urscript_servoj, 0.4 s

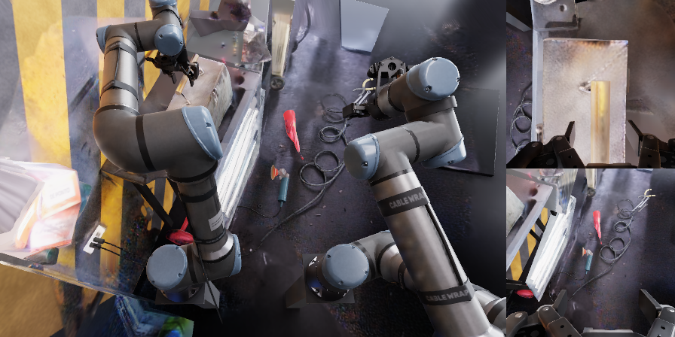R joints -72 -54 -113 -77 82 15, 377 -305 1285, 47 1 -88, 2 -100 0, 88. L joints -77 -112 -72 -87 90 -154, 663 273 1139, -1 0 -100, 23 97 0, 67. Camera -149 22 1900, 50 -2 -87, 0 -100 1
servoj([-1.2490, -0.9368, -1.9699, -1.3359, 1.4297, 0.2645]) # right
rq_move(0) # right
servoj([-1.3371, -1.9604, -1.2482, -1.5098, 1.5742, -2.6856]) # left
rq_move(61) # left

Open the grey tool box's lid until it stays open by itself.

servoj([-1.3355, -1.9507, -1.2634, -1.4983, 1.5734, -2.6850]) # left
rq_move(220) # left
